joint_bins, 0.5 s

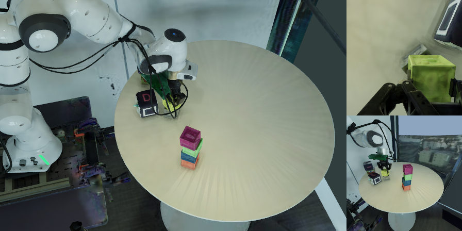R joints 4 16 3 -129 -2 142 -12, 532 62 88, -4 0 -100, -36 93 1, 49. Camera 324 -791 1216, 14 56 -81, 97 -24 0

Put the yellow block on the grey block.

128 128 128 128 127 129 128 255
